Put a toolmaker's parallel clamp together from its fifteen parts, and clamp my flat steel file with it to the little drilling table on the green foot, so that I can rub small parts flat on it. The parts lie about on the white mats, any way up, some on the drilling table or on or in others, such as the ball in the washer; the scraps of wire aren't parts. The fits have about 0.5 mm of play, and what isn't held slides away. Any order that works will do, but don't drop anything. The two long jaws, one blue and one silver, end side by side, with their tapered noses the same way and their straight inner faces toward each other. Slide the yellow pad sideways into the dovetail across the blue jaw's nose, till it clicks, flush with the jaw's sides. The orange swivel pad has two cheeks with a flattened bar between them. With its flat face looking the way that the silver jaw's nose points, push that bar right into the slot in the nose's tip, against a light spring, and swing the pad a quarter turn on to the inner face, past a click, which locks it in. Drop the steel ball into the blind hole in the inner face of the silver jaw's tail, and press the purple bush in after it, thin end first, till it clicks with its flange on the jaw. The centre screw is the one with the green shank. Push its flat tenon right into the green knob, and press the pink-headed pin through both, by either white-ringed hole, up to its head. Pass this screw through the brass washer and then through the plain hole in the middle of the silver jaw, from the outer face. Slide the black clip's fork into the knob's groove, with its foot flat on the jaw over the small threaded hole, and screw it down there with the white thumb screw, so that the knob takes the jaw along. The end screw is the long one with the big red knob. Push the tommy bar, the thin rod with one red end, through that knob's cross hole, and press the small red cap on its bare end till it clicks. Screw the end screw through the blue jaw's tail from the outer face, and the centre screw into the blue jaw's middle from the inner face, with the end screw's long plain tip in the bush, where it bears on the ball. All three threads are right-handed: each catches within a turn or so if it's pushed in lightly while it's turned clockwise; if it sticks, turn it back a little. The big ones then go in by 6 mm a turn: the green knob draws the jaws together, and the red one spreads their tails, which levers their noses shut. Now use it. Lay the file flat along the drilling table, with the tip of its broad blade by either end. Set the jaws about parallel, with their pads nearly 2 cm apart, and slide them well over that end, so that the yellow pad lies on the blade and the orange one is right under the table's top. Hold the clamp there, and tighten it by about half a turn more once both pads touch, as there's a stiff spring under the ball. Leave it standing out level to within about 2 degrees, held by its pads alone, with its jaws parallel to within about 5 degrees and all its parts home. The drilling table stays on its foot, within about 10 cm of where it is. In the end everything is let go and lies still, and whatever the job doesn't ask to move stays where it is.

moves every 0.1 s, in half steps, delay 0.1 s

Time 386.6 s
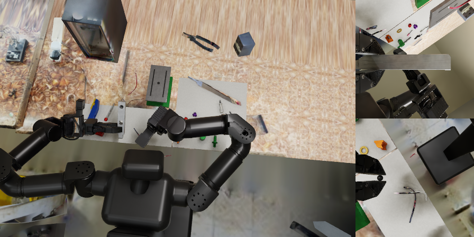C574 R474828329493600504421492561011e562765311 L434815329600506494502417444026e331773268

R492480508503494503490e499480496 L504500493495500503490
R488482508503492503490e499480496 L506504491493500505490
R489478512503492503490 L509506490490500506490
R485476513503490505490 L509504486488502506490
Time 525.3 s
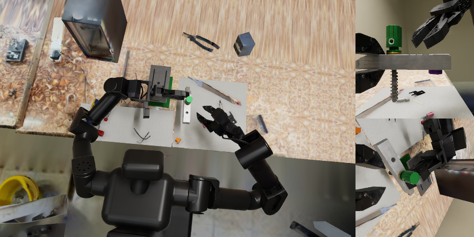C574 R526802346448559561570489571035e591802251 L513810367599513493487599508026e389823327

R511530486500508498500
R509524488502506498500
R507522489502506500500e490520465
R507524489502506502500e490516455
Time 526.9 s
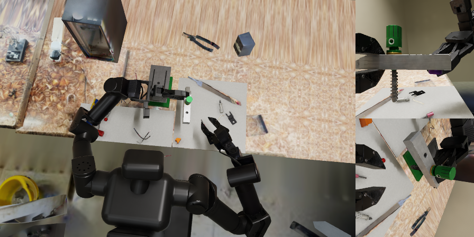C574 R533822339458552575582486555035e575820221 L513810367599513493487599508026e389823327

R503534486501506506500
R500530490e473492455
R500530490499504506500e475486455
R507534489499506506500
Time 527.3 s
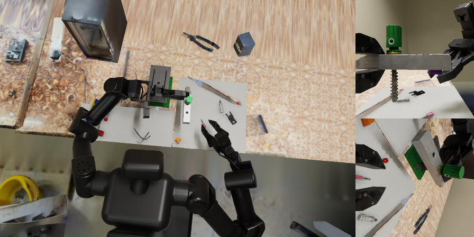C574 R534827338459549577584488552035e568822212 L513810367599513493487599508026e389823327

R507536489501506506500
R503536488500506508500
R503536488500506508500
R505534489500506508500e472484463
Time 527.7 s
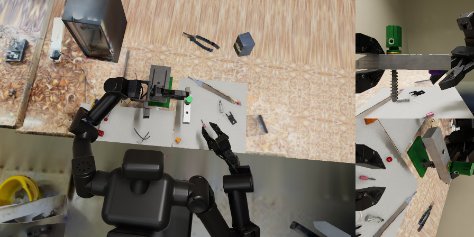C574 R536833336461546580587490548035e561821204 L513810367599513493487599508026e389823327

R505534489500504508500e477480466
R509534490499504506500
R505530489499504506500
R504526493501504506500
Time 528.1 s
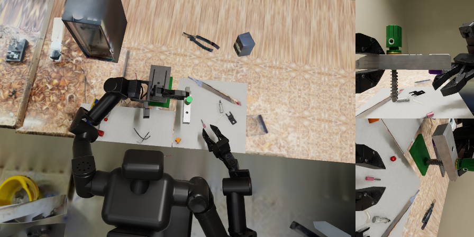C574 R537838335462543582589492545035e556819198 L513810367599513493487599508026e389823327

R504524493501504506500
R504522493499504506500
R503520495499504506500e492488488
R503518495e496486489
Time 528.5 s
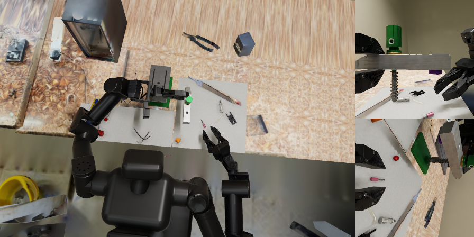C574 R537842334463541583590495543035e552819196 L513810367599513493487599508026e389823327

R501520494499502504500
R503518495
R503516495501502504500
R503514497
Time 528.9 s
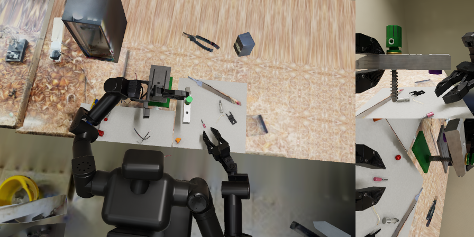C574 R538844334463539584591497541035e551818194 L513810367599513493487599508026e389823327

R503514497500502502500
R503512497500502502500e501488494
R503512495e502488492
R501514494500502502500
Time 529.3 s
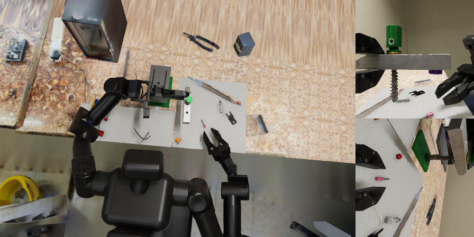C574 R538846333464538585592498540035e550817193 L513810367599513493487599508026e389823327

R501512496
R503512497499502504500
R505512497
R503512497500502502500
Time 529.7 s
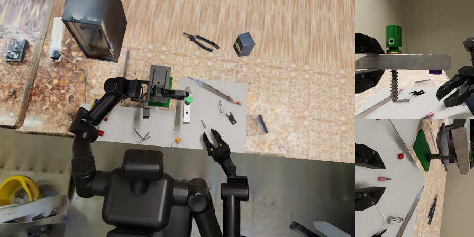C574 R538848333464537586592499539035e549817193 L513810367599513493487599508026e389823327

R503510497500502502500
R503510497
R503506497
R500504498
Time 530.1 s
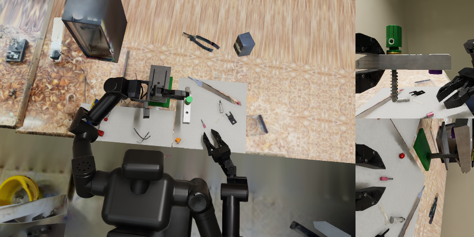C574 R539849333465537586592500538035e548817192 L513810367599513493487599508026e389823327

hold
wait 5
R499504506500500500487
R495506513500500500487
R494506517500500500490
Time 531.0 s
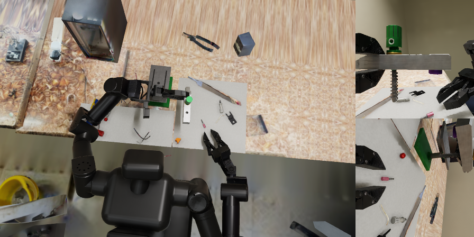C574 R538850333465537586593500538029e548817193 L513810367599513493487599508026e389823327

R494504517
R494502515
R494502515
R495502513
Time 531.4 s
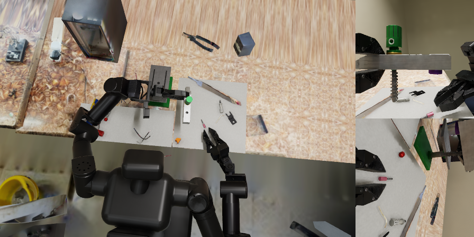C574 R537851336465537586593500538022e550819195 L513810367599513493487599508026e389823327

R495502511
R497500512
R498500510
R498500510
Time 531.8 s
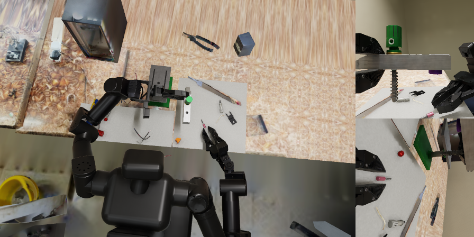C574 R537852338465537586593500538022e552821197 L513810367599513493487599508026e389823327

R496502509
R496502509
R498502508
R498500508
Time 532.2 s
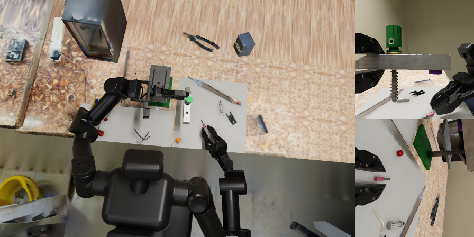C574 R536852339465537586593500538022e553822198 L513810367599513493487599508026e389823327

R498500508e513496507
R498500508e513496507
R496504507
R496504507
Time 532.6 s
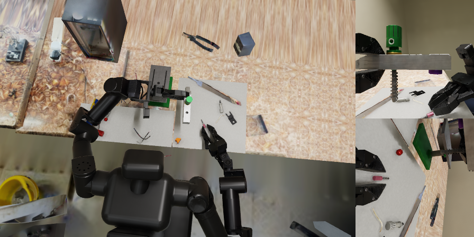C574 R536853341465537586593500538022e554822199 L513810367599513493487599508026e389823327

R496500507
R499498506
hold
hold
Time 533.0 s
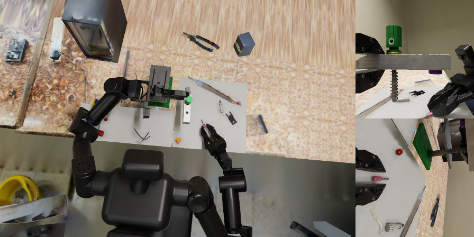C574 R535853341465537586593500538022e555823200 L513810367599513493487599508026e389823327

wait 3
R500502500
R500504500
R500506500
R500504500
R500504500
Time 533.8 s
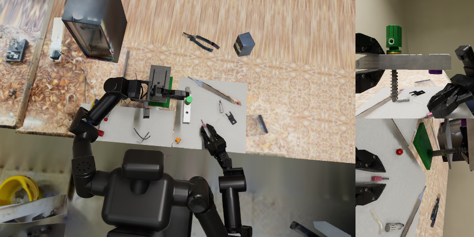C574 R535854342465537586593500538022e555823200 L513810367599513493487599508026e389823327

R502504500
R502506500
R500506500
R500508498
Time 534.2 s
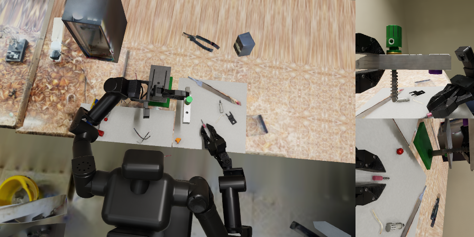C574 R535854342465537586593500538022e555823201 L513810367599513493487599508026e389823327

R500508498
R500500500
hold
hold
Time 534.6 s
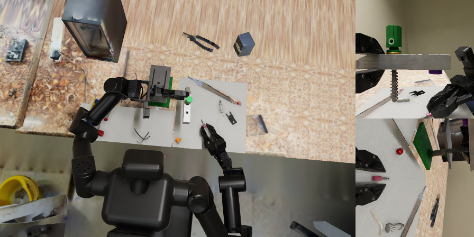C574 R535854342465537586593500538022e555823201 L513810367599513493487599508026e389823327

hold
hold
R502498500
R502498498
R502498498500500498478
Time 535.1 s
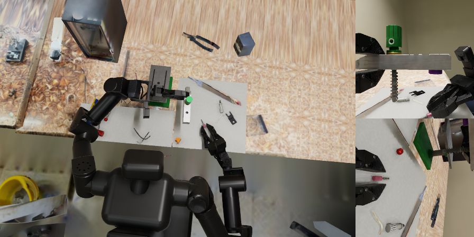C574 R535854342465537586593500538022e555823201 L513810367599513493487599508026e389823327

R500498500502500500478
R500498500502500500486
R500500500500500500492
R498500500500500500492
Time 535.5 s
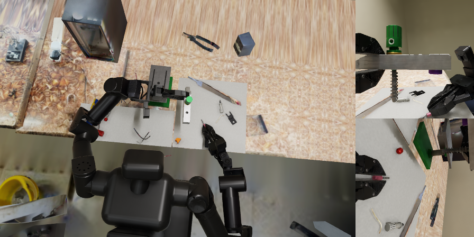C574 R535854342465537586593499538009e555823201 L513810367599513493487599508026e389823327

R498498500500500500492
hold
hold
hold
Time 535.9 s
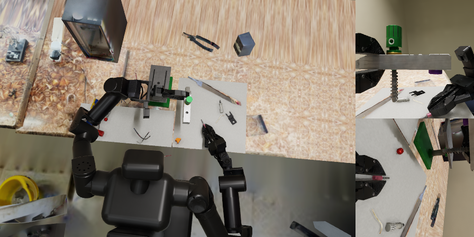C574 R535854342465537586593500538009e555823201 L513810367599513493487599508026e389823327

hold
R500486500
R500474500
R502470500
R502470500
R500468500
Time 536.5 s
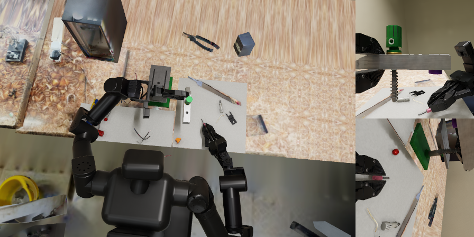C574 R535850342465537586593500538009e555822201 L513810367599513493487599508026e389823327

R500468500
R502468502
R502470502
R502468502507494497492
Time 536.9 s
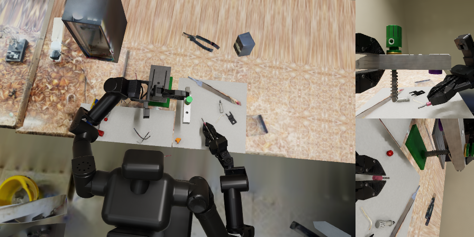C574 R535844342465538586593500538009e556822201 L513810367599513493487599508026e389823327

R499468504511488496492
R502472502511486496492e518486502
R503476503511488496492e518486502
R504478501511486496492
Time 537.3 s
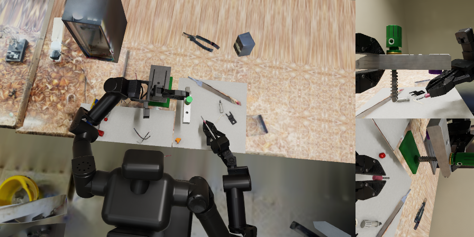C574 R534837342458532585589495545009e559821202 L513810367599513493487599508026e389823327

R502476500511484496492
R503472503512484494492
R503478505509488496492
R503478505511488496492
